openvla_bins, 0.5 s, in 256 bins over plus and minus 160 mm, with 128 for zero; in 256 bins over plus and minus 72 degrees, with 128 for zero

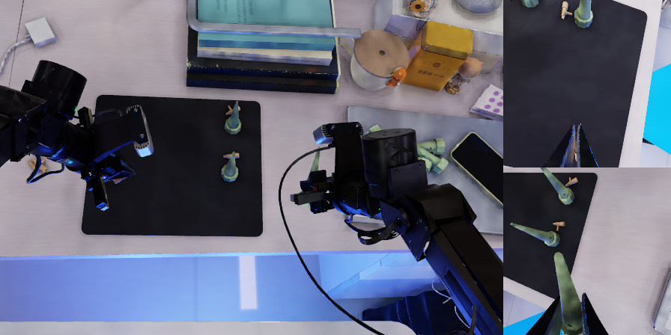R 92 27 798, -50 -9 86, 86 -11 50, 16. L -197 6 809, 46 29 84, 29 85 -45, 3. Camera 849, 11 -38 -92

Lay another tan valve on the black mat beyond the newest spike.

77 146 129 161 121 114 2 161 136 131 131 144 139 0
